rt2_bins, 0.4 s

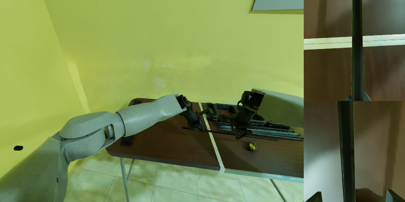R 604 -381 104, 0 0 -100, 97 -23 0, 53. L 637 -214 98, -14 -62 -77, -98 21 0, 8. Base. Camera 149 60 583, 86 -1 -52, -1 -100 -1

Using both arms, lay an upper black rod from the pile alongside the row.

0 126 130 128 129 129 133 255 128 128 128 128 128 128 255 128 128 128
